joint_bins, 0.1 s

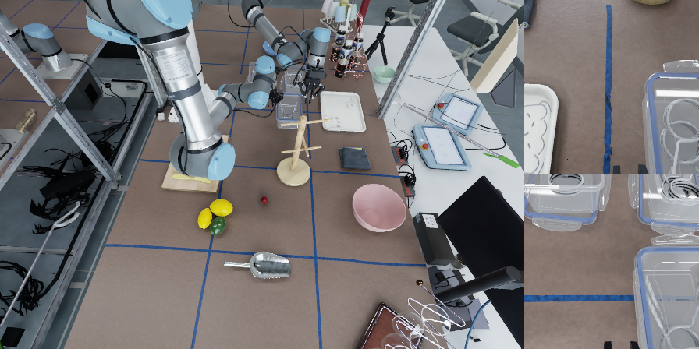R joints 28 -62 100 -63 109 -10, 395 -71 101, 10 36 -93, 99 -8 7, 19. L joints -42 -152 -53 -126 -131 18, 582 -38 101, -9 -37 -92, -100 1 10, 19. Camera 396 -1134 1002, -2 57 -82, 100 5 1

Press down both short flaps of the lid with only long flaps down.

130 124 132 123 127 148 57 128 135 117 134 132 107 55
